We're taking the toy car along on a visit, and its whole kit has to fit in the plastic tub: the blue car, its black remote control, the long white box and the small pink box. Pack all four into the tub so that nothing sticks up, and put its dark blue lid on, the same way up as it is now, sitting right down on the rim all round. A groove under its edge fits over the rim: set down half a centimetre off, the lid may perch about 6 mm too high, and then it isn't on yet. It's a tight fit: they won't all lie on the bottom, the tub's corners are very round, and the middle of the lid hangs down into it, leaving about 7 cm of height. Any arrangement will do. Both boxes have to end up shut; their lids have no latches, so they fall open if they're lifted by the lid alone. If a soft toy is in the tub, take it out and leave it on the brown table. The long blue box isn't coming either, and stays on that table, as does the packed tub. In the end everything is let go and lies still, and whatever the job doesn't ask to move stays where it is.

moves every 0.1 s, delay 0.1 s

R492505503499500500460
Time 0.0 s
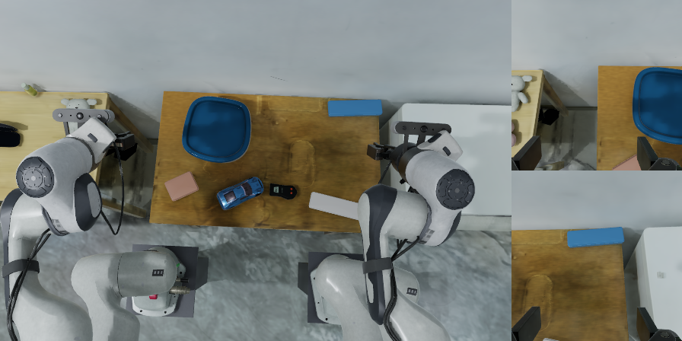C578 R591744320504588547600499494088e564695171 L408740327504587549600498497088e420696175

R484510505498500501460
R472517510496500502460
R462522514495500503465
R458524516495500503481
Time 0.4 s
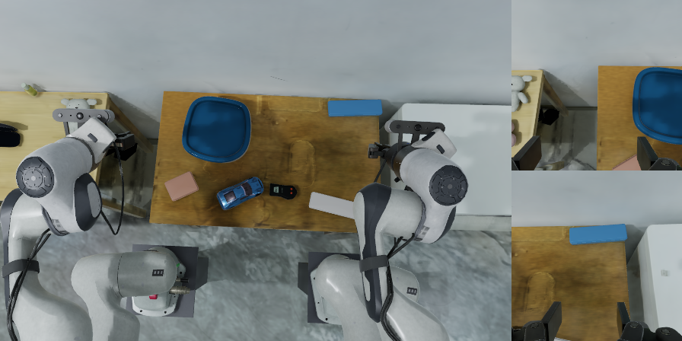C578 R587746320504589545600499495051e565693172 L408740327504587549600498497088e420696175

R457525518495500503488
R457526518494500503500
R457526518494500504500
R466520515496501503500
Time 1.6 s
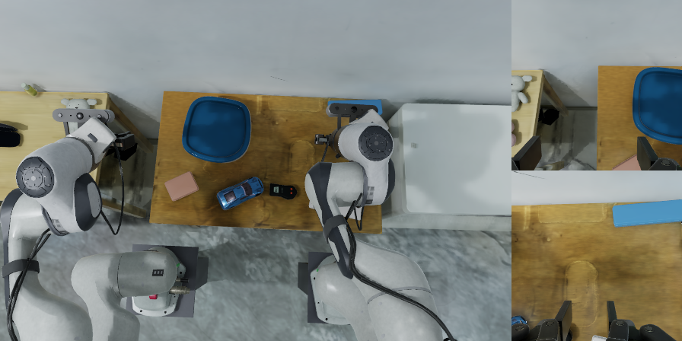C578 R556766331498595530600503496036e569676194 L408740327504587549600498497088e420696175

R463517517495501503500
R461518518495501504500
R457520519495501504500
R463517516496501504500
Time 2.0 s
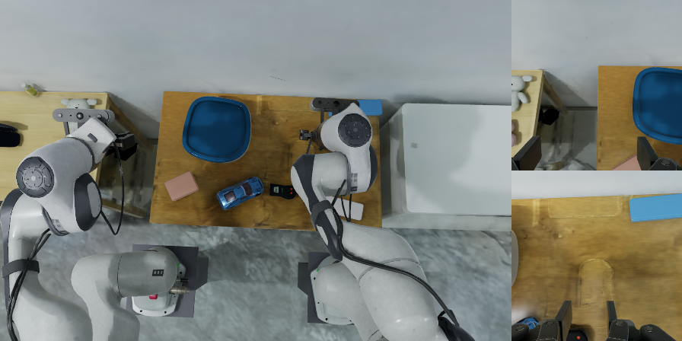C578 R546772335497597525600504496036e568672205 L408740327504587549600498497088e420696175

R462518517495501504500
R461519517495501504500
R457521518494501504500
R463517516495501504500
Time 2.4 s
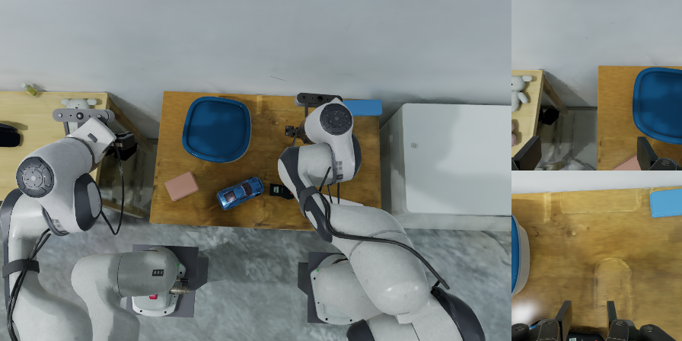C578 R537778338495598520600506496036e567669216 L408740327504587549600498497088e420696175

R461518516495501504500
R460519517495501504500
R456521518495501504500
R463517516495501504500
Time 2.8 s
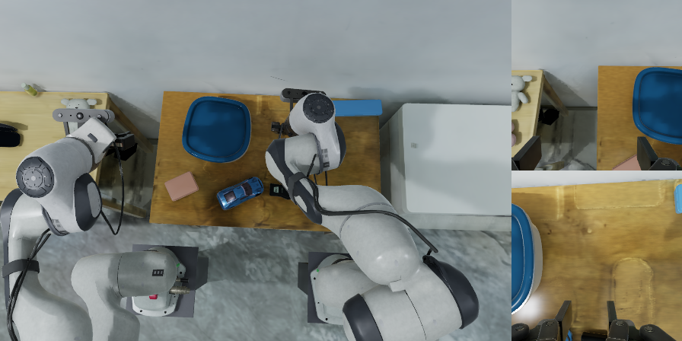C578 R527784341493599515600508496036e565668228 L408740327504587549600498497088e420696175

R462519517495501504500
R461520518495501503500
R457521519495501503500
R464518516496500502500
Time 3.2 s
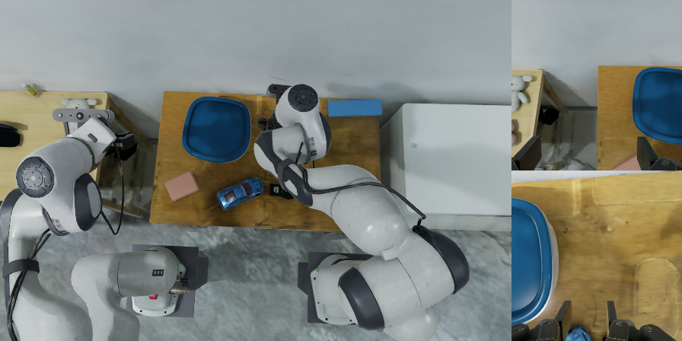C578 R516790345490599510599511495036e564668240 L408740327504587549600498497088e420696175

R467518516496500502500
R472516516497500501500
R474514515497500501500
R476512513
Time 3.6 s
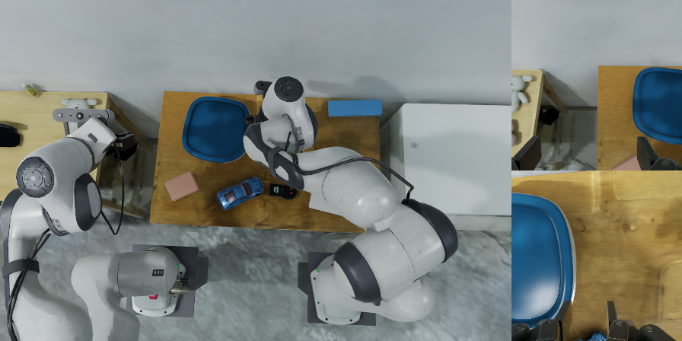C578 R507796348487599505599513495036e562671251 L408740327504587549600498497088e420696175

R479510511498500500500
R484507509
R487505508
R489503507499501499500
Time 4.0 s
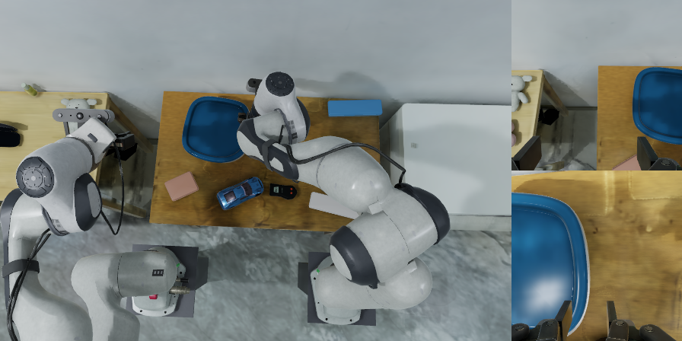C578 R501799350486599502599514495036e561673258 L408740327504587549600498497088e420696175

R490503506
R490503506
R491504505499500499500
R492503505
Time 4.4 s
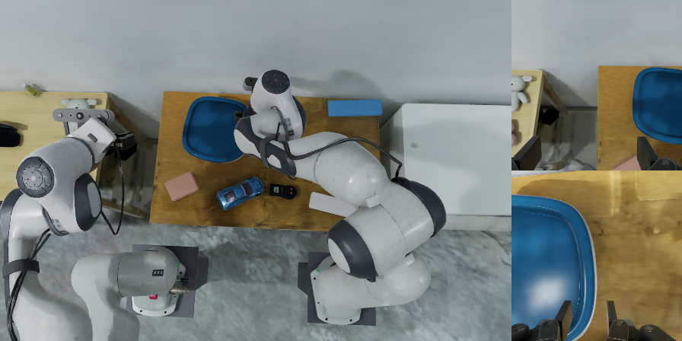C578 R499800352485599502599515494036e560674261 L408740327504587549600498497088e420696175

R494502504
R496500503
R498499502
R499498501
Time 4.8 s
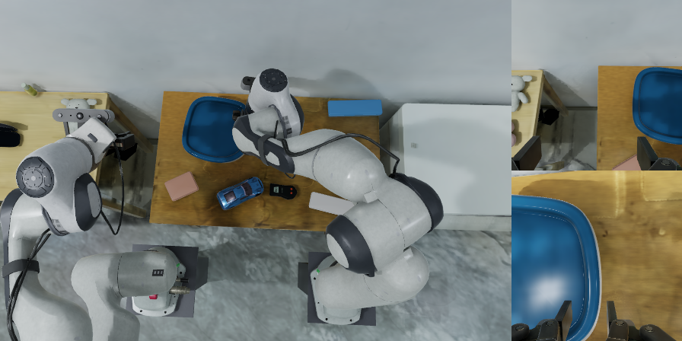C578 R497801352485599501599515494036e560675263 L408740327504587549600498497088e420696175

hold
hold
hold
hold
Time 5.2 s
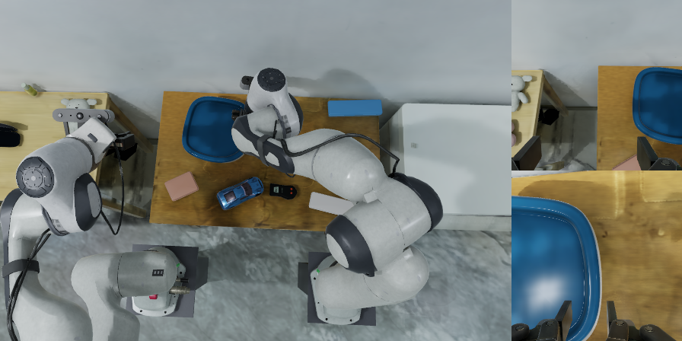C578 R497801353486599501599514494036e560675263 L408740327504587549600498497088e420696175

hold
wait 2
R499510499
R497518498
R495527498
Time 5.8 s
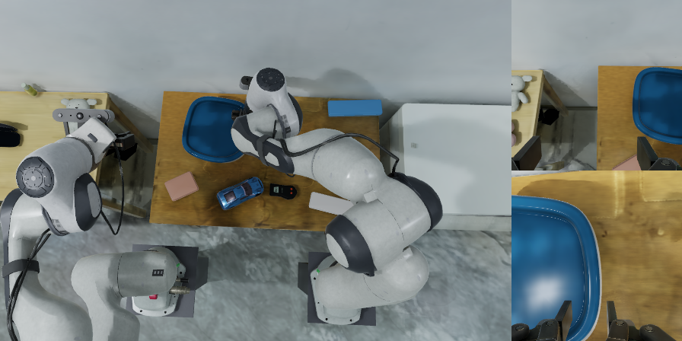C578 R497801352487599501599513494036e560675264 L408740327504587549600498497088e420696175

R494532499
R495527499
R497523500
R499519500
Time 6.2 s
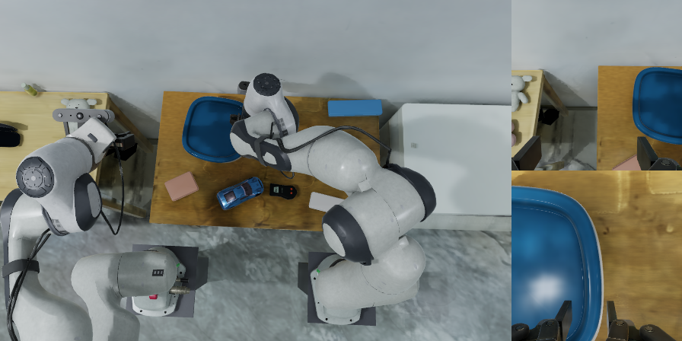C578 R495809351487599499599513494036e559678269 L408740327504587549600498497088e420696175

R500516501
R500515501
R501513502
R501512502
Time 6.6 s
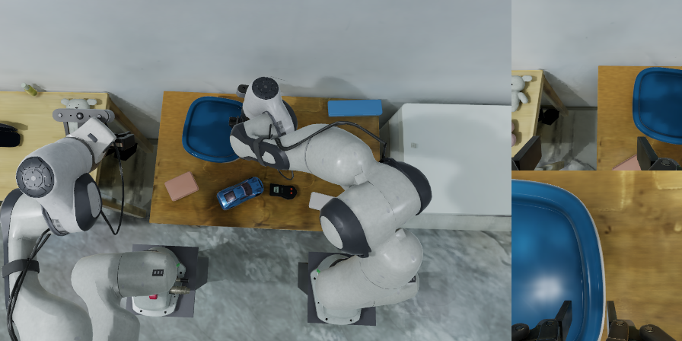C578 R494814351486599499599513494036e558679272 L408740327504587549600498497088e420696175

R502511502
R502509502
R502507502
R502505502502500501495
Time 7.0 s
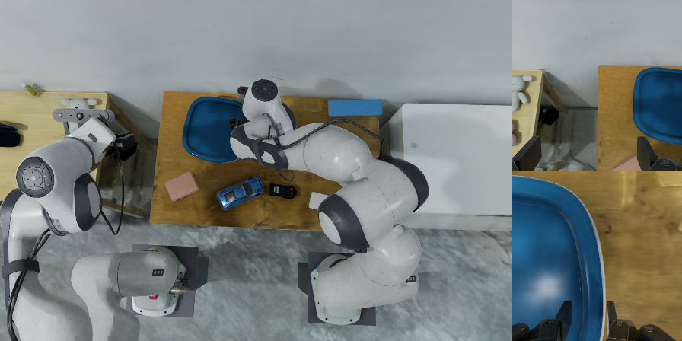C578 R494817351486599499599513494036e558681274 L408740327504587549600498497088e420696175

R502504502502500501495
R502503502502500500491
R502503502
R502502502
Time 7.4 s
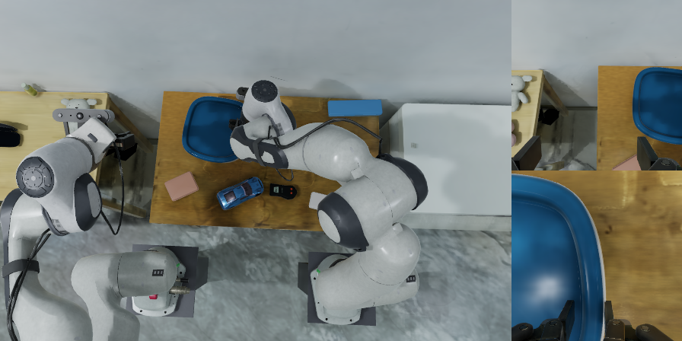C578 R493818351486599499599514494029e557681274 L408740327504587549600498497088e420696175

R502502503
R502502503
R502502503
R502502502
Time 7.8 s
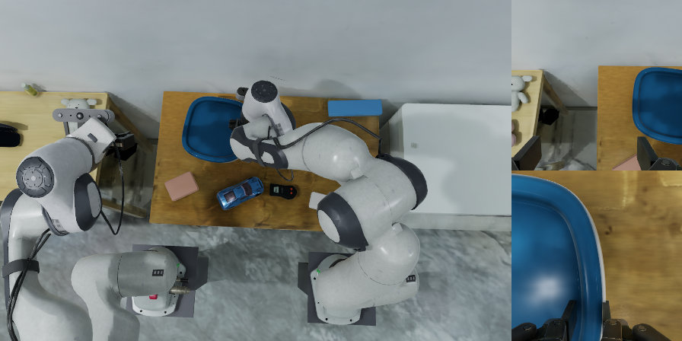C578 R494819351486599500599514495027e557681274 L408740327504587549600498497088e420696175

R502502500
R502501499501500500492
R502501498500500500492
R502501498500500500492
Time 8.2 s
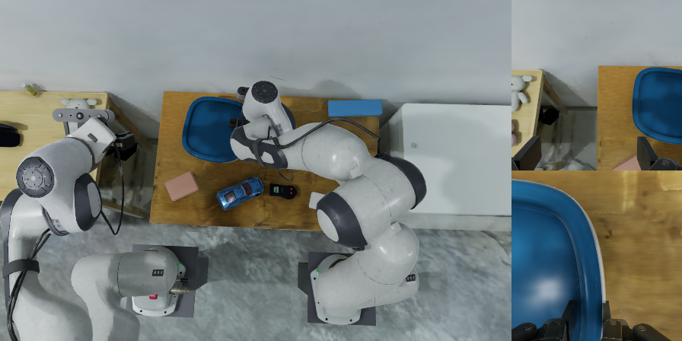C578 R494819352486599501599514494024e557681275 L408740327504587549600498497088e420696175

R501501497
R501501497500500500493
R501501497500500500493
R501501497500500500479
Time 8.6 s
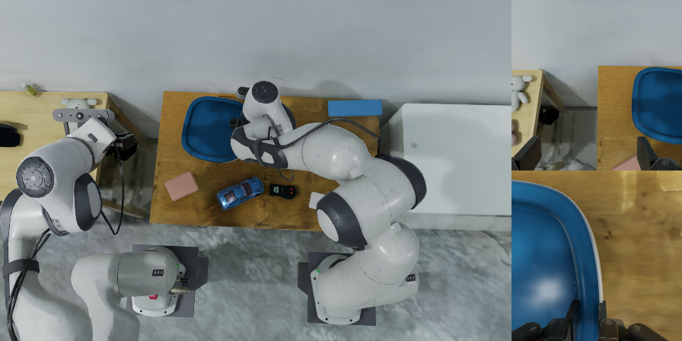C578 R494819352486599501599514494021e557681275 L408740327504587549600498497088e420696175

R501501497500500500479
R501501497500500500479
R501501497
R501501497
R501501497
R501501497
R501501497
R501501497
R501501497
R501492497
R501483497
R501471497
R501458497
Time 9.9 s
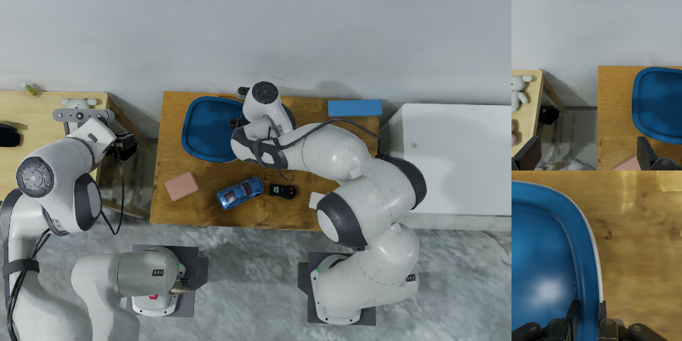C578 R494819353486599501599514494021e557681274 L408740327504587549600498497088e420696175

R515456495
R528457493
R536465492
R545476490
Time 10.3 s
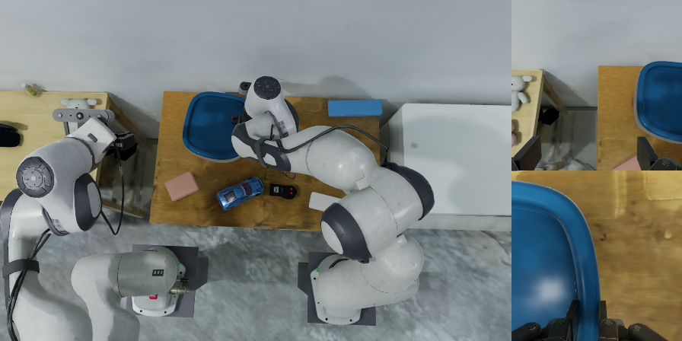C578 R497810353487599502599513494021e559677268 L408740327504587549600498497088e420696175

R548484489
R549489488498498502490
R538490489498498502490
R537490490
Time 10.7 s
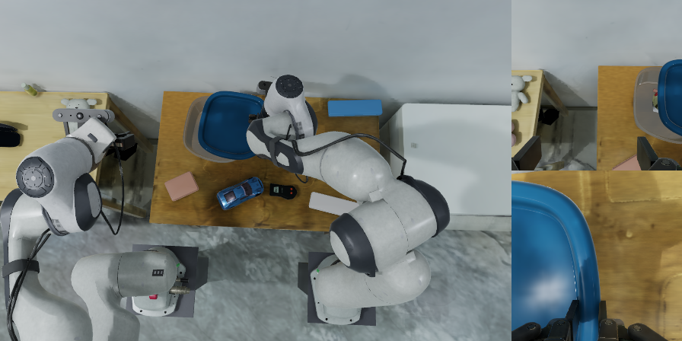C578 R512807352488599502599512493021e562674262 L408740327504587549600498497088e420696175

R538489490
R543489490
R536489491
R537489491
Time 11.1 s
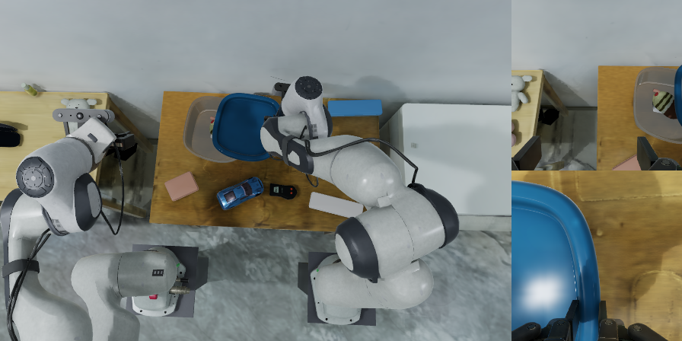C578 R524808351488599501599512493021e565672259 L408740327504587549600498497088e420696175

R538489491
R542489490499498502490
R535489491499498502490
R536489491500498503490
